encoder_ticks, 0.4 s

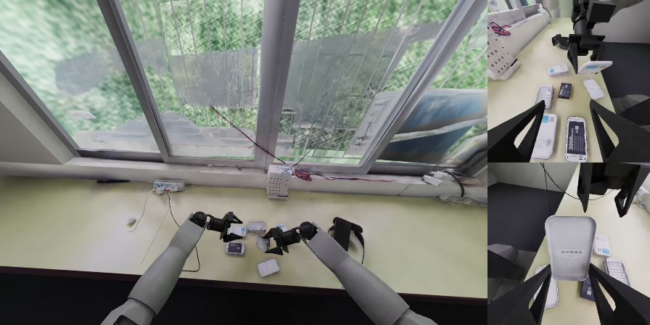R joints -11 -29 34 82 0 5 64, 474 -43 128, -6 85 -52, 99 11 7, 59. L joints 12 26 -25 -76 4 -5 71, 530 80 163, 0 -91 -42, -100 1 -2, 74. Torso joints -131. Base. Camera 156 59 905, 77 1 -64, 0 -100 0
1926,1713,2437,2984,2050,2101,2780,59,2189,2341,1768,1181,2098,1989,2860,74,-131,0,0,2048

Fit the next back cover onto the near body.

1928,1766,2393,2902,1925,2199,2819,49,2149,2305,1814,1206,2222,1898,2908,74,-131,0,0,2048
